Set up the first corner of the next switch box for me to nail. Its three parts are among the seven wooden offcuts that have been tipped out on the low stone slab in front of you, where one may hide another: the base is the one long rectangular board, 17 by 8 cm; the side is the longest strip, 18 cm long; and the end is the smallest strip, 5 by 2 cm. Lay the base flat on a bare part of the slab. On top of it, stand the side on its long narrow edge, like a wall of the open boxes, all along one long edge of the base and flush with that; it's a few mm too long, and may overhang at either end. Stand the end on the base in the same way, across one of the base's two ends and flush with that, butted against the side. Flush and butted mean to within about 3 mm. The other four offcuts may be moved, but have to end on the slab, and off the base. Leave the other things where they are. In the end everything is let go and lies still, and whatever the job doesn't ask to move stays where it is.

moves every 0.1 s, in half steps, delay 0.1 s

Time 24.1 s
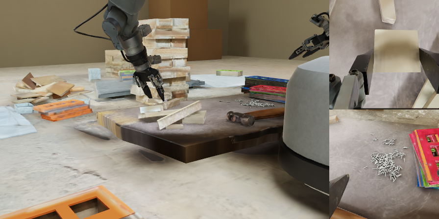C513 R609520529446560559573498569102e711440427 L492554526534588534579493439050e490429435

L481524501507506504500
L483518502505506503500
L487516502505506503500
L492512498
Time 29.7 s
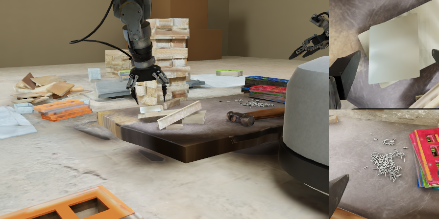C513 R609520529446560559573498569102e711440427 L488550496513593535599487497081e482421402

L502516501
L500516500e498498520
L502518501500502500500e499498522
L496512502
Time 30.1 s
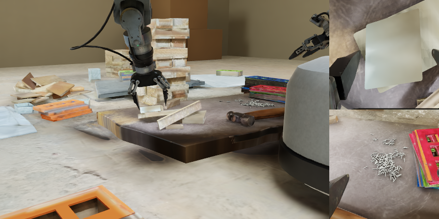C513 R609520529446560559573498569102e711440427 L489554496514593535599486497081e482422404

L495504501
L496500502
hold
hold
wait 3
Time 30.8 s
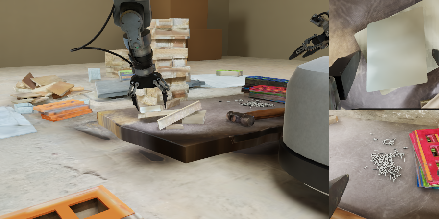C513 R609520529446560559573498569102e711440427 L488556496514593534599487496081e482422406

L499500502500502500494
L500500500500502500494
L500500500500500500487
L500500500500500500487
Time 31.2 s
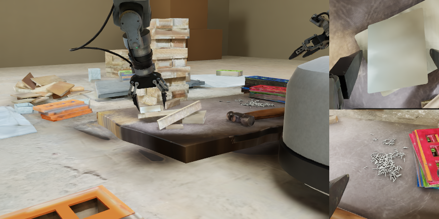C513 R609520529446560559573498569102e711440427 L488556497514593534599487495077e482422406

L500500500500500500487
L500500500500500500487
L500500500500500500487
L500500500500500500487
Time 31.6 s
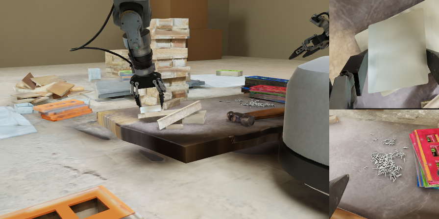C513 R609520529446560559573498569102e711440427 L488556497514593534599487495061e482422406

L500500500500500500494
L500500500500500500494
L500486500500500500494
L499472502500500500504
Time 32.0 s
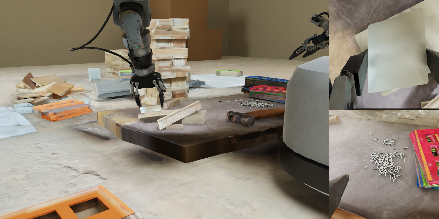C513 R609520529446560559573498569102e711440427 L488555496514593534599487495061e482421406

L499456506
L498448511
L499466509
L501486505
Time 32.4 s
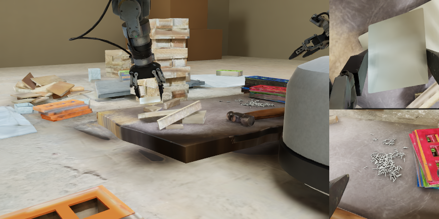C513 R609520529446560559573498569102e711440427 L488548497514593534599487495061e481418403

hold
hold
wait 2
L479506520505500503500
L457514542511500504500
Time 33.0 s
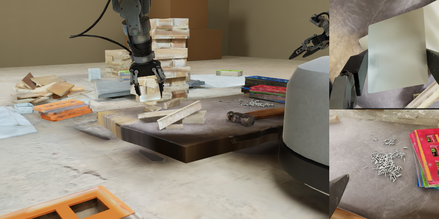C513 R609520529446560559573498569102e711440427 L487547498514593535599487495061e481418403

L446520549515498506500
L461516528509498505500
L464516525507500504500
L456518544512500507500
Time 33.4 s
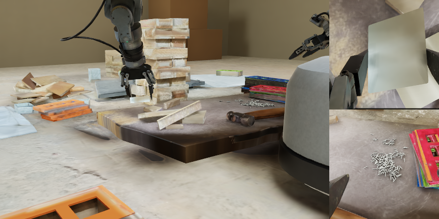C513 R609520529446560559573498569102e711440427 L480549505511590542599491494061e482420407

L448522546514498508500
L463516527509500505500
L470522520507500504500
L474528522510500503500
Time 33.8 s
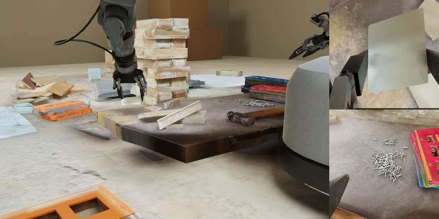C513 R609520529446560559573498569102e711440427 L471552515507586551600496493061e484425413

L478532517507500504500
L478526510505498503500
L484518512505498503500e514526508
L486516508
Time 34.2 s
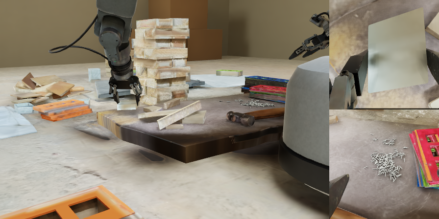C513 R609520529446560559573498569102e711440427 L467557519504583555600499493061e486430417

L492514507504500500500
L494508506
L498514496
L503516499
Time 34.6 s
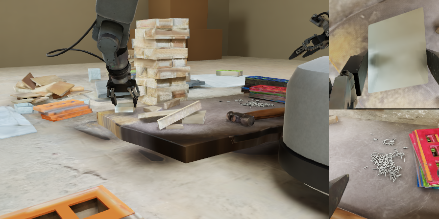C513 R609520529446560559573498569102e711440427 L465559520503582557600500494061e488433418

L504518500
L501514498
L499508497
L501504498
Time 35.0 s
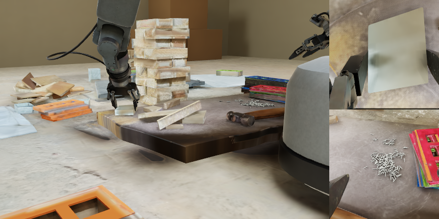C513 R609520529446560559573498569102e711440427 L465561520504582557600500494061e489434419

L504504500
L504504500
hold
hold
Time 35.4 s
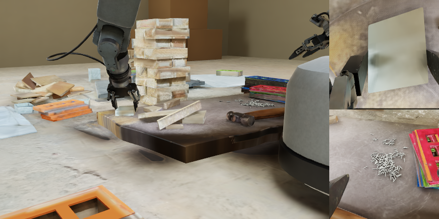C513 R609520529446560559573498569102e711440427 L465562520504582557600500493061e489434420

hold
hold
L500500500500500500540
L500500500500500500540
L500498500500500500532
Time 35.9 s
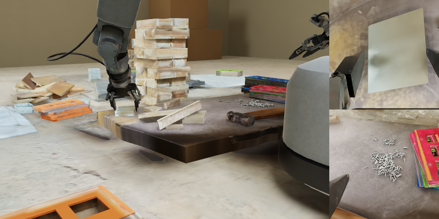C513 R609520529446560559573498569102e711440427 L465562520504582557600500493079e489434419

L500498500500500500513
L500482496
L500466493
L508460491496514500500
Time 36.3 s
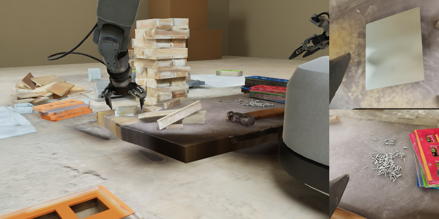C513 R609520529446560559573498569102e711440427 L465560519504582557600500493101e488433418

L522464490489530498500
L529472489489534498500
L529478487489532498500
L534486481488532497500
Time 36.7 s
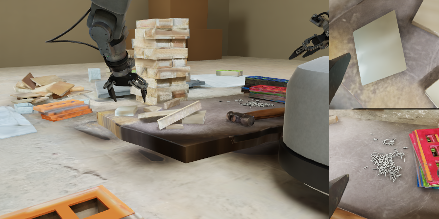C513 R609520529446560559573498569102e711440427 L471554516516586549596497473101e485427419

L534486485489532498500
L533486487489532498500
L534486485488534500500
L533486487488534500500
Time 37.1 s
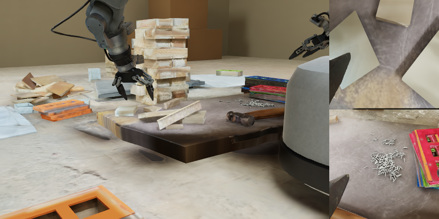C513 R609520529446560559573498569102e711440427 L479552512528589536587492451101e484424423

L536488486488532497500e505496526
L534488485489532498500e507500527
L534488490489532498500
L536490486488532497500
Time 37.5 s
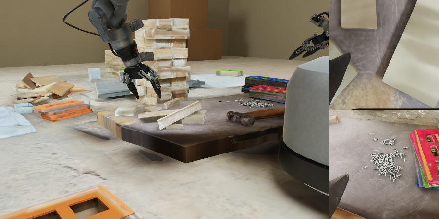C513 R609520529446560559573498569102e711440427 L488550508537591519572485432101e485422429

L532490489489532498500
L514494492495518501500
L513498494496516500500
L519502488491520499500
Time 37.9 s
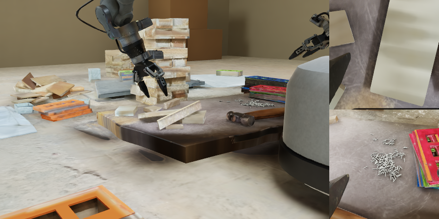C513 R609520529446560559573498569102e711440427 L494549505541591506557479420101e487421436

L521502492493520500500
L508500498497512501500
L500506496496508500500
L500510496496510500500
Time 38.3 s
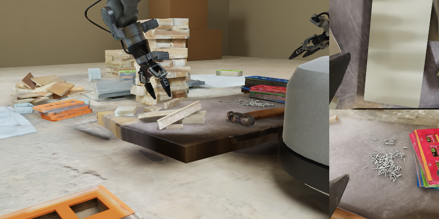C513 R609520529446560559573498569102e711440427 L498549503541591497547476415101e489422441

L503514495496512500500
L502516492496510500500
L501514494496510500500
L500512493496510500500
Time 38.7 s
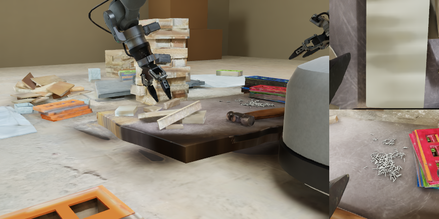C513 R609520529446560559573498569102e711440427 L499552503542590491540473412101e492424445

L498508496
L498504496
L498502496
hold
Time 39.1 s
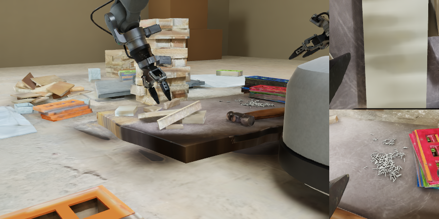C513 R609520529446560559573498569102e711440427 L499553502541590488536472411101e494426448

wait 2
L500514496
L504522493
L506524494
L504518498501498498500
L503516499
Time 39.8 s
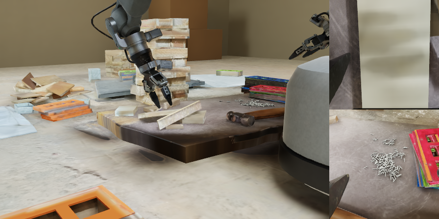C513 R609520529446560559573498569102e711440427 L500557501542590488536471411101e496428448

L501514498
L503514502
L503514502
L503510502
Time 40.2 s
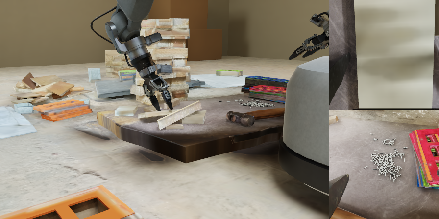C513 R609520529446560559573498569102e711440427 L500560500542590488537471412101e497431448

L501504503
L500500504
L501500505
L501500505
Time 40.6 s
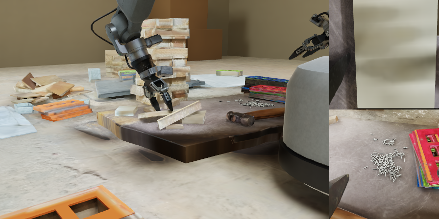C513 R609520529446560559573498569102e711440427 L500561500542590488537471412101e498431449

L502500504
hold
hold
L500500500501500498494
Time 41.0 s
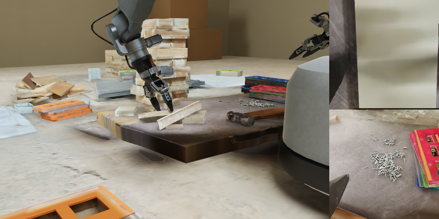C513 R609520529446560559573498569102e711440427 L501561500542590488537471412101e498431449

L500500500501500498494
L497500498500500500487
L498500499500500500487
L500500500500500500487
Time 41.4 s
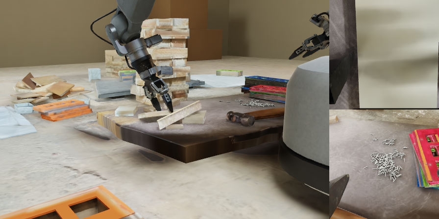C513 R609520529446560559573498569102e711440427 L501561500542590489537472412091e498432449

L500500500500500500487
L500498500500500500487
L500500500500500500487
L500500500500500500494
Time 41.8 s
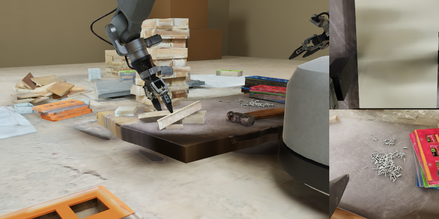C513 R609520529446560559573498569102e711440427 L501561500542590489537472412084e498432449

L500500500500500500494
L499486502500500500494
L498472503500500500504
L498456508
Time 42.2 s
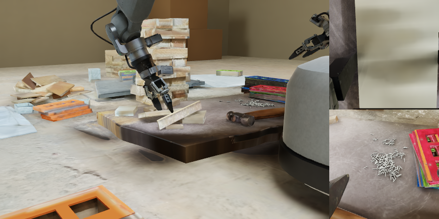C513 R609520529446560559573498569102e711440427 L501559500543590489537471412084e497430448

L499448509
L501466505
L503488502
hold
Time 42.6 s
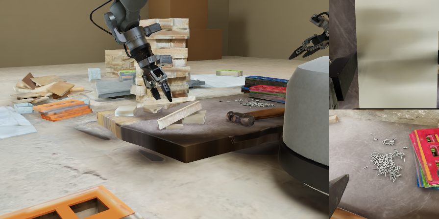C513 R609520529446560559573498569102e711440427 L500552501542590489537472412084e492425445

hold
hold
L522502518505500503500
L545506538509500505500
L555502541511502502500
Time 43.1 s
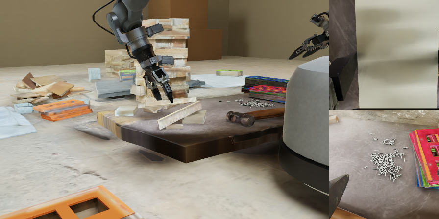C513 R609520529446560559573498569102e711440427 L502553503541591491538474411084e492424445

L554502546511502502500
L553502547511502504500
L550500545510502503500
L555500544511502502500
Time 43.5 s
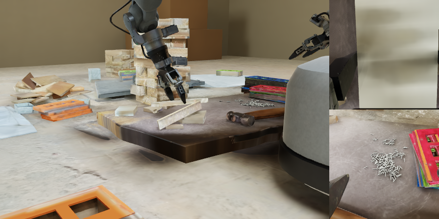C513 R609520529446560559573498569102e711440427 L511554510538592496539481410084e492424446

L554502550511500504500
L552502542510502503500
L556504542511502502500e513520505
L554506543510500503500e514524504
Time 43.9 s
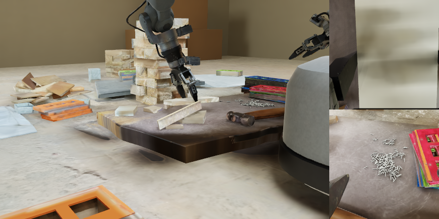C513 R609520529446560559573498569102e711440427 L522555520535594503539489408084e494425449

L557506540509500501500
L547512534509502501500
L528520523508500502500
L522522518506500501500
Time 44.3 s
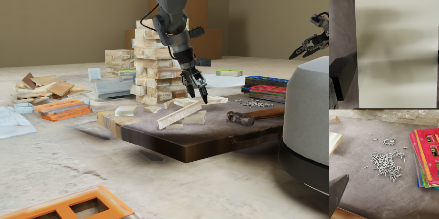C513 R609520529446560559573498569102e711440427 L531557527533594509538495408084e497429450

L517518515505500503500
L513512514
L512510512504500500500
L508506510
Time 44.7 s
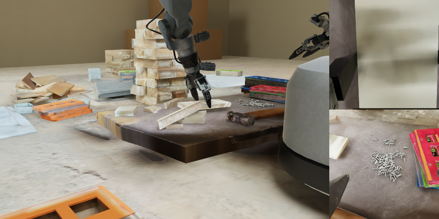C513 R609520529446560559573498569102e711440427 L534560529532594512538499408084e499431451

L504510505
L501512505
L501514505
L500512504
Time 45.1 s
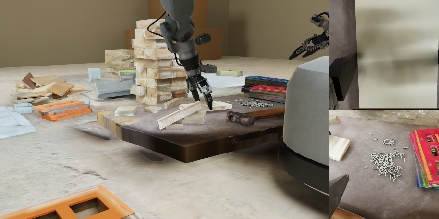C513 R609520529446560559573498569102e711440427 L535562530532594513538499408084e500432451

L500506504
L501502503
L500502504
L502502504
L501500503
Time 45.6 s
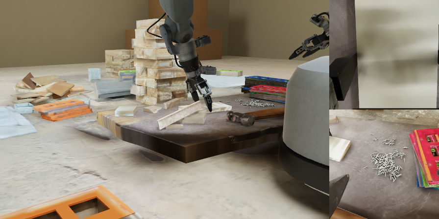C513 R609520529446560559573498569102e711440427 L534563530532594513538500408084e501433452

hold
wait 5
L502500501500500500516
L502500501500500500516
L500500500500500500513
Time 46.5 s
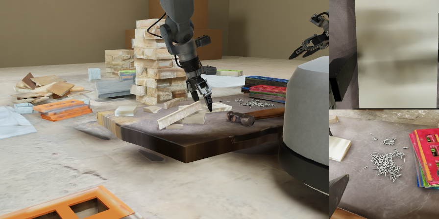C513 R609520529446560559573498569102e711440427 L534563530532594513538500408086e501433452

hold
hold
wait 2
L498482499
L497464498
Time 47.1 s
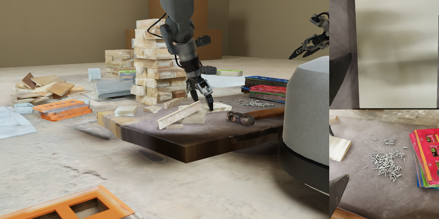C513 R609520529446560559573498569102e711440427 L535563530532594513538500408099e500432451

L487432490500494496500
L484410479501488491500
L475434460501488494500
L480462447501490494500
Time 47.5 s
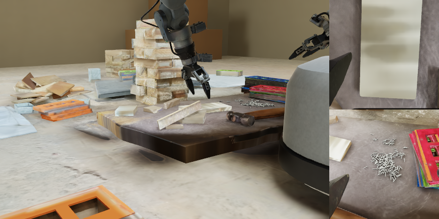C513 R609520529446560559573498569102e711440427 L530551526533593515545499411099e492426443

L480480440500492493500
L474484441500492493500e475496428
L471486442500490493500e479498425
L474490438500490493500
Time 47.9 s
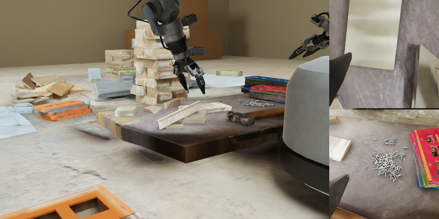C513 R609520529446560559573498569102e711440427 L524546515536592518551497414099e485423429

L474490438500490493500
L474490438500490493500
L473490440500490493500
L473490440501490494500
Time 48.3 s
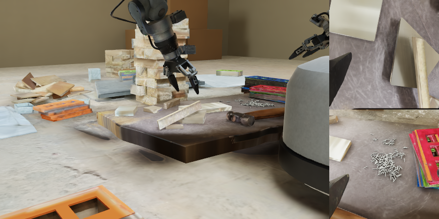C513 R609520529446560559573498569102e711440427 L517544502539590521557494418099e482420415

L473492443501490494500
L477494447499492495500
L484494463500494496500
L491504472500496496500e503504471
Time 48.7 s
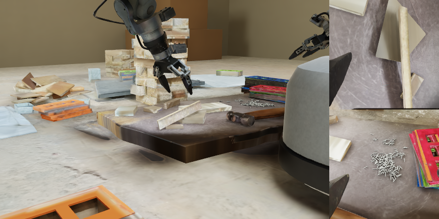C513 R609520529446560559573498569102e711440427 L511543491540588524562492422099e481417405

L494514475500496496500
L494516478499494497500
L490512481498494499500
L494510487
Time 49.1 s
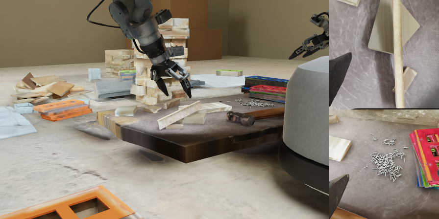C513 R609520529446560559573498569102e711440427 L510545487542587525564491424099e481418401

L493510489499496497500
L492510486
L490510485
L493508489500498500500
